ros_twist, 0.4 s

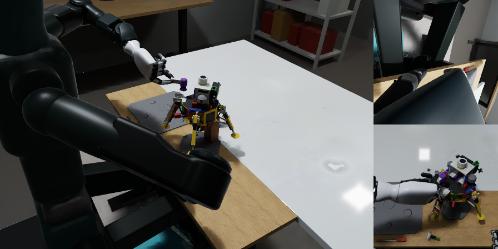R 242 -125 82, -8 69 -71, -13 70 70, 29, tips -29 57 214, -22 101 208, -28 67 143, -46 80 131, -69 90 130. L 414 34 256, 63 -55 -55, -65 -76 1, 11, tips 9 78 217, 3 111 213, 16 74 153, 34 84 140, 58 94 142. Camera -34 -789 747, 42 69 -58, 85 -52 -1

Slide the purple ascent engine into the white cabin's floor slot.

right_twist: {linear: {x: 0.000, y: 0.000, z: 0.000}, angular: {x: 0.00, y: 0.00, z: 0.00}}
right_gripper: {position: 0.034}
right_thumb: {thumb_x: 0.000, thumb_y: 0.000, thumb_z: 0.000}
right_index: {index_x: 0.000, index_y: 0.000, index_z: 0.000}
right_middle: {middle_x: 0.000, middle_y: 0.000, middle_z: 0.000}
right_ring: {ring_x: 0.000, ring_y: 0.000, ring_z: 0.000}
right_little: {little_x: 0.000, little_y: 0.000, little_z: 0.000}
left_twist: {linear: {x: -0.010, y: -0.031, z: -0.009}, angular: {x: 0.02, y: -0.01, z: -0.08}}
left_gripper: {position: 0.000}
left_thumb: {thumb_x: 0.000, thumb_y: 0.000, thumb_z: 0.000}
left_index: {index_x: 0.000, index_y: 0.000, index_z: 0.000}
left_middle: {middle_x: 0.000, middle_y: 0.000, middle_z: 0.000}
left_ring: {ring_x: 0.000, ring_y: 0.000, ring_z: 0.000}
left_little: {little_x: 0.000, little_y: 0.000, little_z: 0.000}
